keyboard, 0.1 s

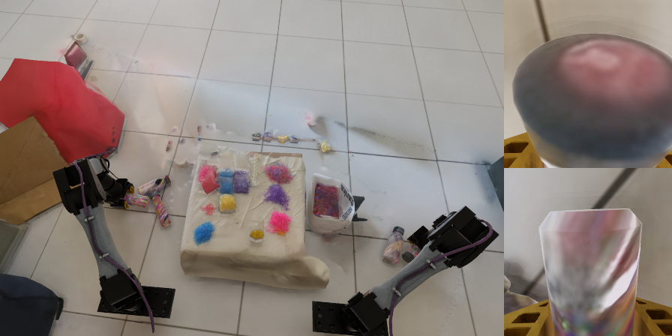R 640 1147 320, 6 100 4, 58 0 -82, 41. L -494 1149 512, 25 97 -5, 15 1 99, 47. Camera 971, 1 87 50, 100 -1 0

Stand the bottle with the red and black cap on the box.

R> d1 x5 L> x5
